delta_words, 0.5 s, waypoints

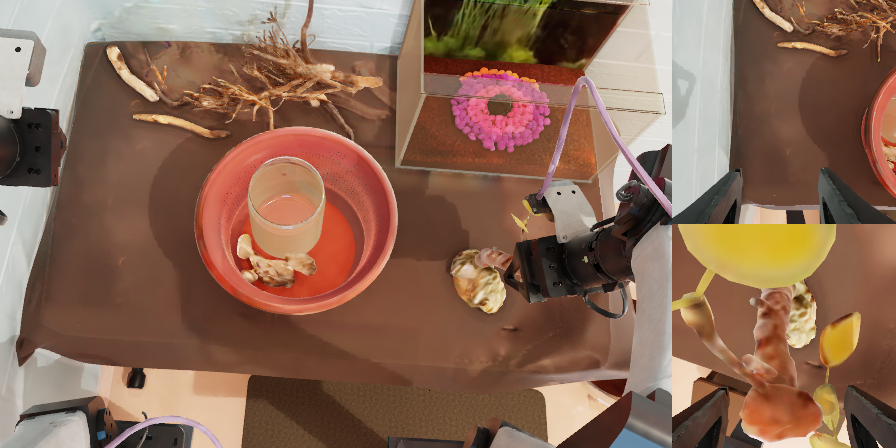R 293 721 218, -23 96 13, 96 20 21, 60. L -253 566 294, 3 86 50, 100 -1 -6, 39. Camera 870, 7 93 36, 100 -7 0

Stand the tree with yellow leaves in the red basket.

R left 3 down 4 tipright 1 close 4 L right 0 tipaway 0 open 1
